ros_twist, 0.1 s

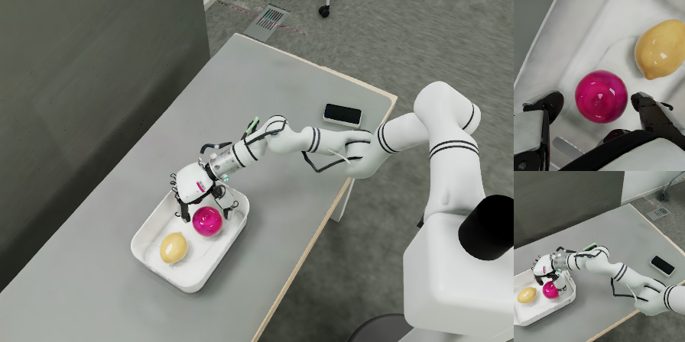R 397 320 67, -19 9 -98, 81 58 -10, 85, tips 38 15 148, 38 126 157, 9 70 85, -9 71 80, -29 73 76. Camera -12 687 1143, 30 -43 -85, -83 -56 0

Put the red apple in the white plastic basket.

twist: {linear: {x: 0.002, y: -0.008, z: 0.286}, angular: {x: 0.00, y: -0.02, z: 0.01}}
gripper: {position: 0.090}
thumb: {thumb_x: 0.000, thumb_y: 0.000, thumb_z: 0.000}
index: {index_x: 0.000, index_y: 0.000, index_z: 0.000}
middle: {middle_x: 0.000, middle_y: 0.000, middle_z: 0.000}
ring: {ring_x: 0.000, ring_y: 0.000, ring_z: 0.000}
little: {little_x: 0.000, little_y: 0.000, little_z: 0.000}
